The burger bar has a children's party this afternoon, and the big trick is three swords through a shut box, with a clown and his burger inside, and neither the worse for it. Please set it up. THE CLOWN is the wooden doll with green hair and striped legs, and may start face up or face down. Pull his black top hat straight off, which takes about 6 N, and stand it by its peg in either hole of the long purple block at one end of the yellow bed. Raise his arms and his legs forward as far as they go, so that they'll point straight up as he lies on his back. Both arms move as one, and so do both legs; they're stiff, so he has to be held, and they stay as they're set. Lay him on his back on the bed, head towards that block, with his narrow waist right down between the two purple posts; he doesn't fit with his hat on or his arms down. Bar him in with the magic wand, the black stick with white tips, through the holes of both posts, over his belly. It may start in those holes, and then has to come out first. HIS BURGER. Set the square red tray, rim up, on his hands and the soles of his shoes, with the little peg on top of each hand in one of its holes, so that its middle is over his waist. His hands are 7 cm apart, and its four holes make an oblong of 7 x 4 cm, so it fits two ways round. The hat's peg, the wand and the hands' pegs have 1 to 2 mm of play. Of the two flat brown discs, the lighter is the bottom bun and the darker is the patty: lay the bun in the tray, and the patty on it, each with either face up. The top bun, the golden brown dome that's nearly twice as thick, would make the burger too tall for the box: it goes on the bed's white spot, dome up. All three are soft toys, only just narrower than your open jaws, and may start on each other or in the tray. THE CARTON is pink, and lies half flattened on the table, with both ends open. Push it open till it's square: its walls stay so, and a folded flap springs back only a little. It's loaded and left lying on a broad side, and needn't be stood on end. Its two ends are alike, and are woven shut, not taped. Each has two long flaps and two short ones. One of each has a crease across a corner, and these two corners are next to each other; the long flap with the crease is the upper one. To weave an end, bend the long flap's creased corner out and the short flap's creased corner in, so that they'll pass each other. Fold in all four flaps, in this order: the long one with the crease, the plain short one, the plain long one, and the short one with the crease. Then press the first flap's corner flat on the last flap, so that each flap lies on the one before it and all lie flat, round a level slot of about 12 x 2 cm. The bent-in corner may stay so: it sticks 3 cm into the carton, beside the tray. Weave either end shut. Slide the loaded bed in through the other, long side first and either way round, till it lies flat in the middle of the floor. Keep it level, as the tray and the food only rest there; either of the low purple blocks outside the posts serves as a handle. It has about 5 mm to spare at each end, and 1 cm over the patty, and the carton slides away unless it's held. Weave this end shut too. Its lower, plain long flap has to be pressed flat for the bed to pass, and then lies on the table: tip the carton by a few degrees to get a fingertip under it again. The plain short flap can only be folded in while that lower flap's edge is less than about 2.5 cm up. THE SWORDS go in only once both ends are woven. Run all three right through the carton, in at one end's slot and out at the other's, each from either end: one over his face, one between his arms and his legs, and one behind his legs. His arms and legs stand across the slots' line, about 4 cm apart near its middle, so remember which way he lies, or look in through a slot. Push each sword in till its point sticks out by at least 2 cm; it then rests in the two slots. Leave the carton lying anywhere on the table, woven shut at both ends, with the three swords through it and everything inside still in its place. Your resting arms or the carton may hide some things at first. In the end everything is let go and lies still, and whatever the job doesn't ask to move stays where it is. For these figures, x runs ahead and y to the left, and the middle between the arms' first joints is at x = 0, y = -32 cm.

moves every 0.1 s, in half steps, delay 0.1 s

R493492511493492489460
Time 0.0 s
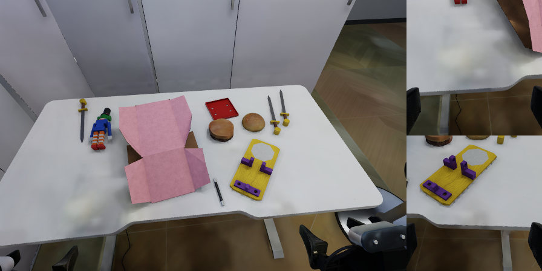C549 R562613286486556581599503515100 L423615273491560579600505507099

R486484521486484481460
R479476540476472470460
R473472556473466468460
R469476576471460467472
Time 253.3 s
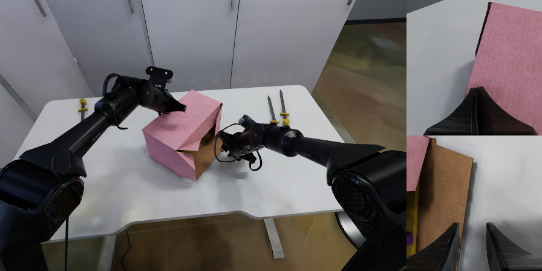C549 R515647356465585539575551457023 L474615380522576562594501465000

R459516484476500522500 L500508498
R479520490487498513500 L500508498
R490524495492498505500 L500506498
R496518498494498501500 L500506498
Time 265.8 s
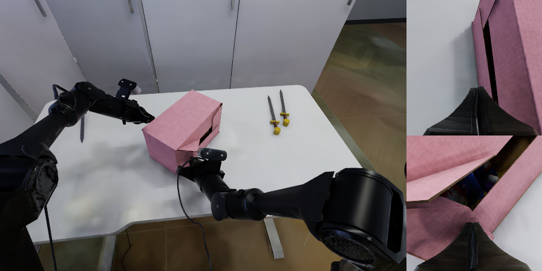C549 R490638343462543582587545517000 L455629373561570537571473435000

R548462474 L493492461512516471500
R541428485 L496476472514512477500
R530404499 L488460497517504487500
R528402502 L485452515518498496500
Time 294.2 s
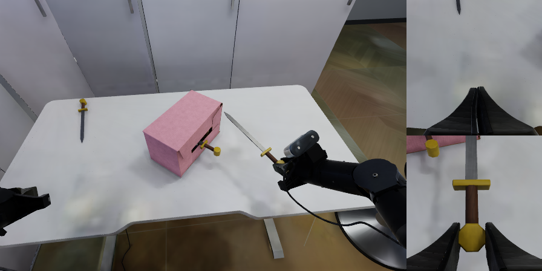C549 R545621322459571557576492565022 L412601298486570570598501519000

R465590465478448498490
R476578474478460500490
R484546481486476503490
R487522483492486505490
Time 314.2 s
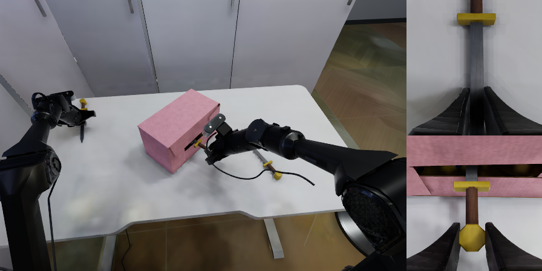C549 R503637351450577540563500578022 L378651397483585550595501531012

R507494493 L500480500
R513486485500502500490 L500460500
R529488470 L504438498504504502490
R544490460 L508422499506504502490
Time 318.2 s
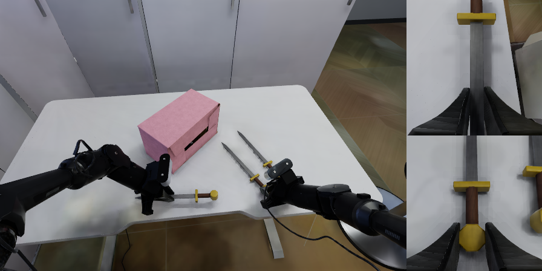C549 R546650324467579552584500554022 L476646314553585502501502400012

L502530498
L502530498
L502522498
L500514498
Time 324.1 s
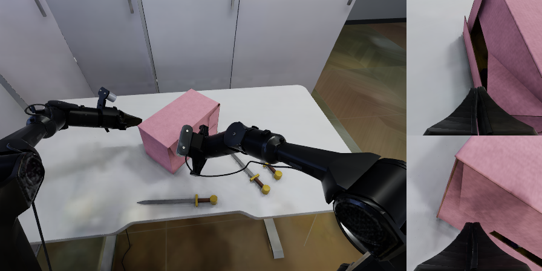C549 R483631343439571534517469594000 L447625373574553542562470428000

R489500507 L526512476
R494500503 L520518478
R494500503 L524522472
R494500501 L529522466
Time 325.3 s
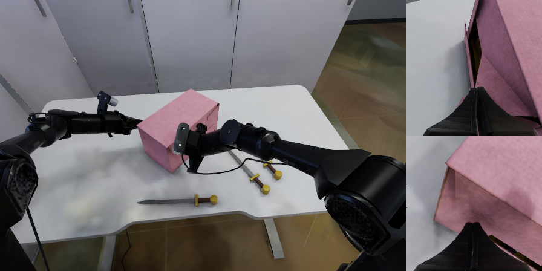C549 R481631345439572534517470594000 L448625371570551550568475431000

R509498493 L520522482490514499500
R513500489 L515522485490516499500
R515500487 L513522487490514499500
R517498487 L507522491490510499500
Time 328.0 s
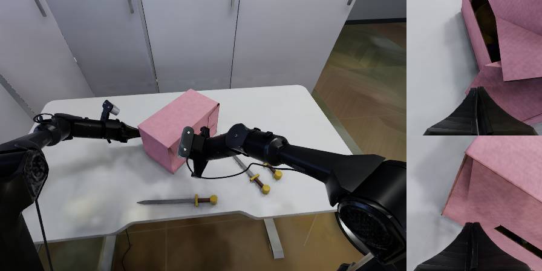C549 R484631341438571534517470594000 L445639369575556537558472424000

R478500518 L510508499516506501500
R474502522 L520498506516502499500
R479506512 L527486514514498497500
R485506507 L531478519512496499500
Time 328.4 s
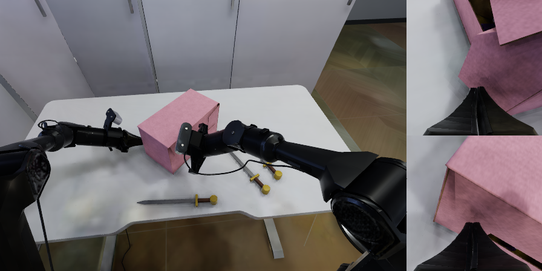C549 R482630344438571535519470593000 L446644366576555534555474421000

R490506501 L524472520512494499500
R490506501 L529468516510496497500
R490506501 L531464513510498497500
R490506501 L533462511510500497500
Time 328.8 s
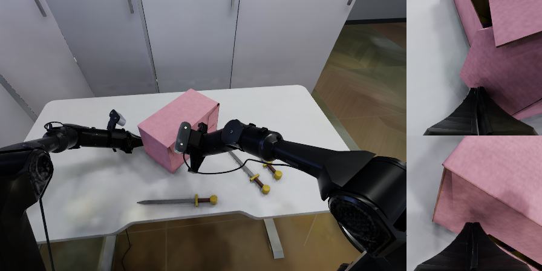C549 R482630345439571535519470594000 L448645367575556536557475421000

R490504499 L531460511510500497500
R492502499 L531460509510500495500
R494502499 L534460505508500495500
L534458503508500495500
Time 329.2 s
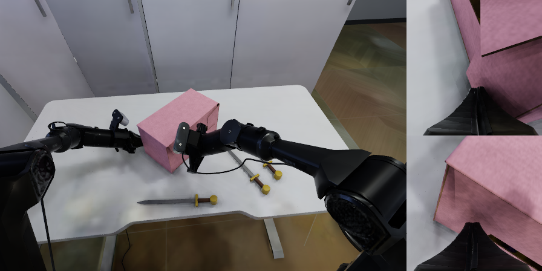C549 R481631345439571534518470594000 L451645367574556537557476421000

L532458505510500495500
L528458506511500493500
L528458506509502493500
L528458506509502493500
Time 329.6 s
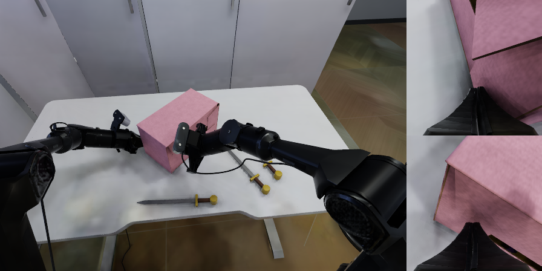C549 R481631345439571534518470594000 L451645367573557538558476422000

L528458506509502493500
L526458506511502493500
L522464506508502495500
L518474502506504497500
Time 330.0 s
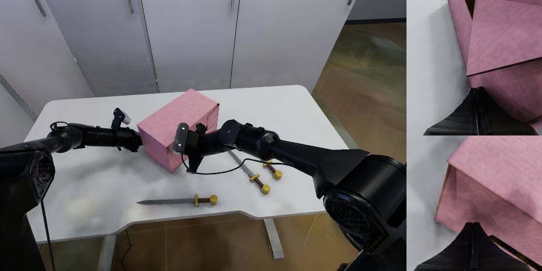C549 R481631345439572534517470594000 L453642368574554540559478422000

L512486499
L510490497
L510492497
L508494497
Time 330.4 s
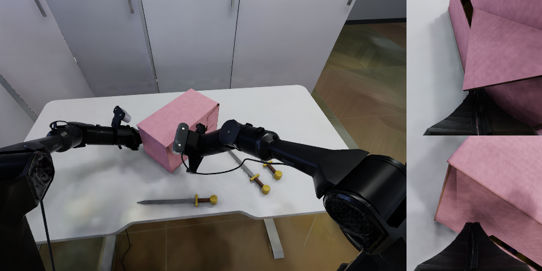C549 R481631345439572534517470594000 L453641368574554540559479422000

L508496497
L506496497
L506498495
L506498495
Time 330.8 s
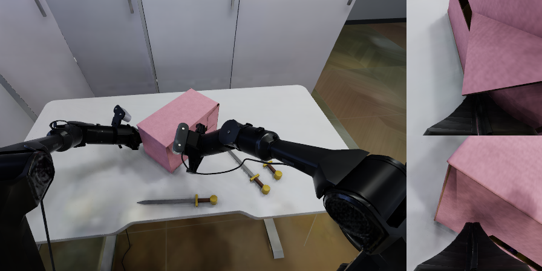C549 R481631345439572534517470594000 L453640368574554540558479421000

L504500494
L504500496
L504500496
L504500496
L504500496
L504500496
L504500496
L504500496
L504500496
L487498509
L472498524
L461490531496498498500
L445492537492492501500
L443476535492484503500
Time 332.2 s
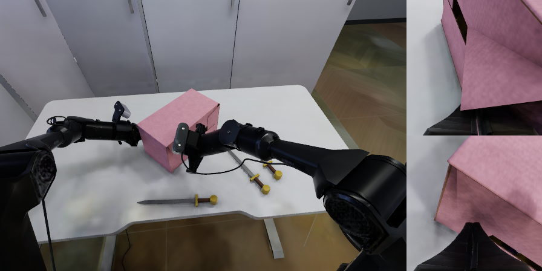C549 R481631345439571534518470594000 L454636370579550535551476417000

L443462533492478505500
L445454531492474505500
L445448529494472505500
L447464530498474506500
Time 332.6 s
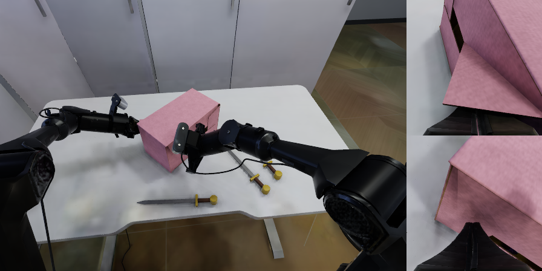C549 R481631345439571534518470594000 L454629370579552533553471420000

L458478519500478504500
L469492507502480504500
L472504502502480504500
L474512502502480504500
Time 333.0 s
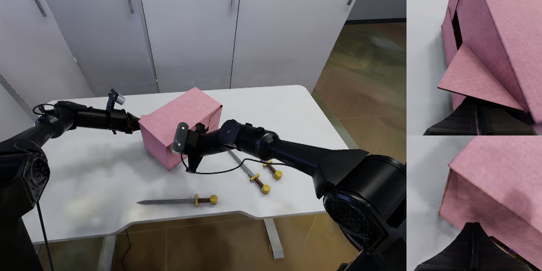C549 R481631345439571534518470594000 L453626369577553535556469423000

L475514506504484504500
L480514504504488504500
L484516501502490504500
R500498502 L488514499502490504500
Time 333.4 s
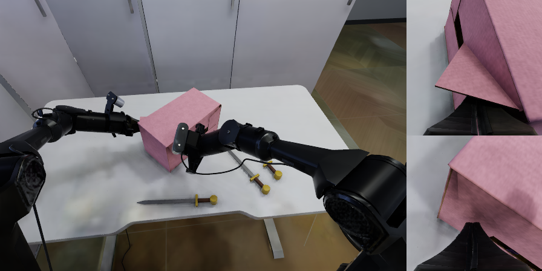C549 R481631345439571534517471594000 L453626368576552538558470425000

L492514497500492504500
R500498504 L496512496500494504500
R498498506 L498510496500494504500
R498498506 L498510498
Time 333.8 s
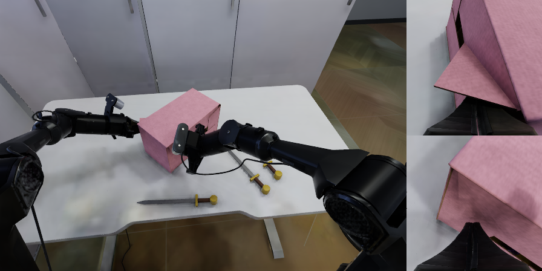C549 R481632344439572533517471594000 L453627367575552541561471426000

R498498506 L498510498
R498498506 L498510498
R498498506 L498510498
R498498506 L498510498
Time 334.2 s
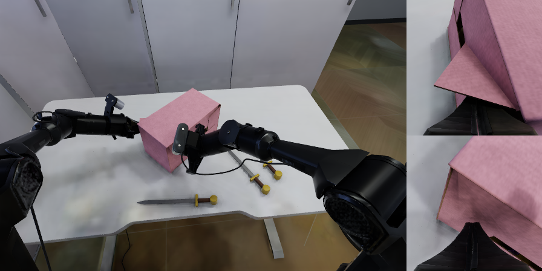C549 R481632344439572533517471594000 L453627367574553542561472426000

R498496506 L498510498
R498496506 L498510498
R498498506 L498510498
R499498506 L498510498
R499496506 L498510498
R498498506 L498510498
R498498504 L498510498
R498498504 L498510498
R499498506 L498510498
R499498506 L498510498
R500498504 L498510498
R498498504 L498510498
R500498504 L488506497
R502498502 L476502496
R502498502 L462494493498496502500
R504498500 L451488488498492502500
L437480485498484504500
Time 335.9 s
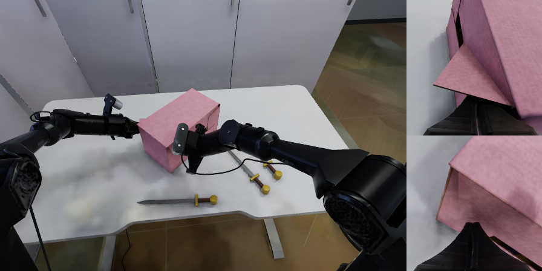C549 R481631344439572533517471594000 L451626366575552540560471426000

L425476486500476504500
L427464506497472508500
L434454524495470512500
R500500496 L451456552493470515500
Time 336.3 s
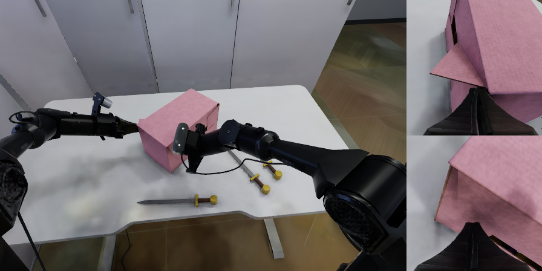C549 R481631345439571534517470594000 L448620362574553542563469428000

R501502494 L464456571494472520500
R501502490 L466472565499474516500
R503502492 L471504562499476514500
R503502492 L465530563499478514500
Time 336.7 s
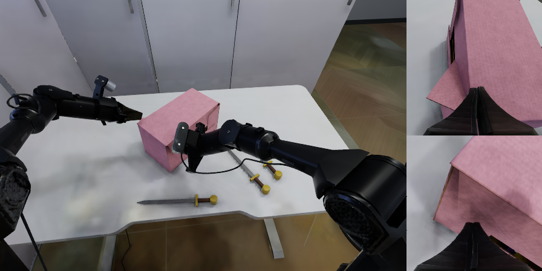C549 R481631345439571535518469593000 L452611366570558540565470430000

R503504492 L460536567501478514500
R501506492 L458532569501476512500
R501506492 L451524560505474510500
R501504494 L449520560505474510500
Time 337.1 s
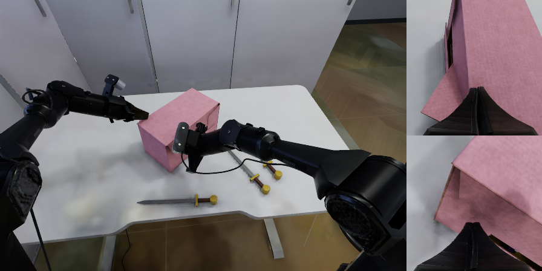C549 R481631345439571535518470593000 L455614369570561537564469430000

R500504496 L447520560507474511500
L447522562507474511500
L447522562507474511500
L446522564507474511500
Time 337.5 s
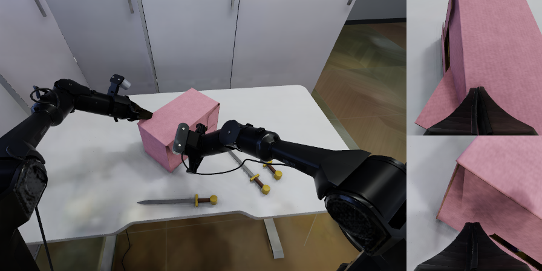C549 R481631344439571534518470594000 L458615370569562536564469430000

L446524564507474511500
L445524560507474511500
L439522555507472511500
L437522553507472509500
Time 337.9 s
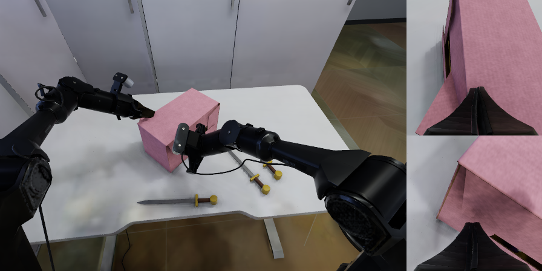C549 R481631344439571534518470594000 L459615371569563535564470429000

L437524553507472509500
L437522553507474509500
L437522553507472509500
L444522549507476509500
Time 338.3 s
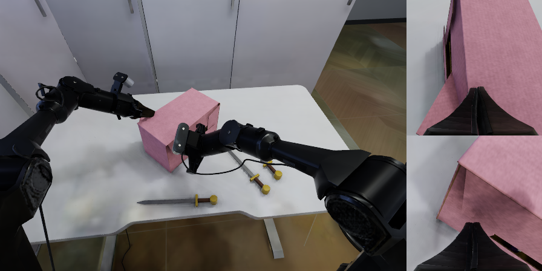C549 R481631344439571534518470594000 L458615373568563537565470430000

L448520542505478508500
L463514529505484506500
L485494517506490502500
L499484508506496499500
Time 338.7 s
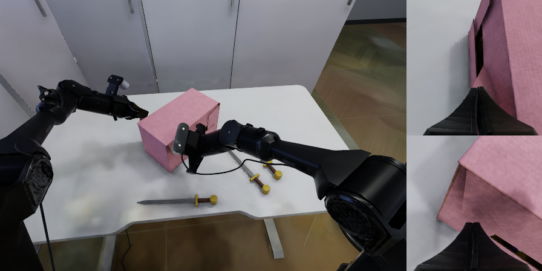C549 R481631344439571534518470594000 L451620377562566542572473436000

L504484502
L504484500
L504486500
L504490500
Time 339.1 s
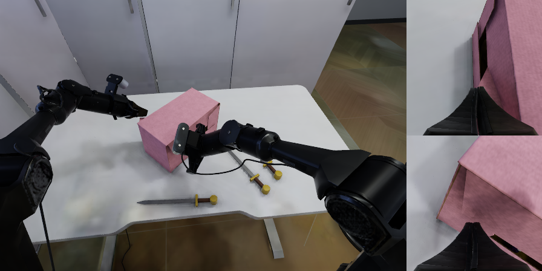C549 R481631344439571534518470594000 L451619378561565544573474437000

L502494500
hold
hold
hold
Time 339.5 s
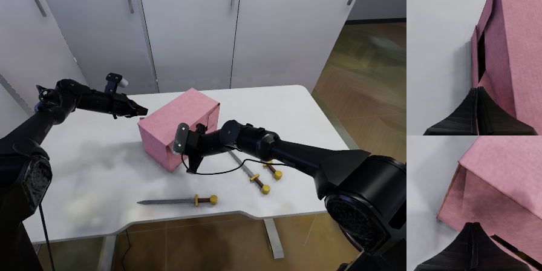C549 R481631344439571534518470594000 L451618378562565545573474437000

L499514494500508500500
L497528488500514500500
L496540480502516494500
L496552472503518490500
R498500502 L503550466503516486500
